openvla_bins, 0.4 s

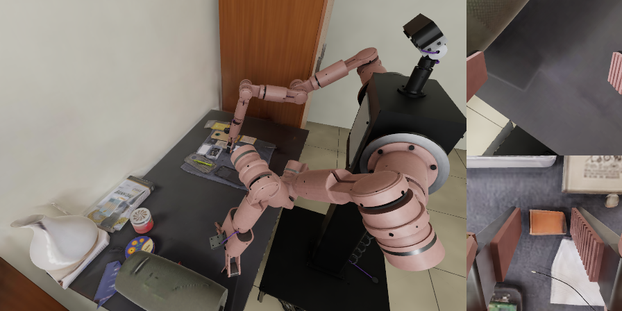R -19 -36 1217, -23 71 67, 33 -59 74, 38. L -36 287 647, -29 69 67, -28 -73 63, 81. Camera 759, 0 -78 -63

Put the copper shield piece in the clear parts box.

128 130 129 128 128 128 123 128 128 128 128 128 128 254
